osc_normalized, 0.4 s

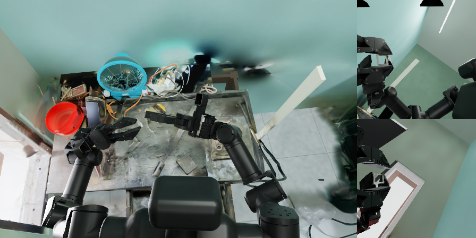R 413 123 343, -11 85 52, 52 49 -69, 45. L 371 174 345, 13 -90 42, -53 -42 -73, 26. Camera -21 -3 1192, 45 3 -89, 3 -100 -1

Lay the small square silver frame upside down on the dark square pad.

[-0.055, 0.058, 0.003, 0.035, 0.016, 0.015, 0.16, 0.001, -0.003, -0.003, -0.008, 0.006, 0.006, 1.00]
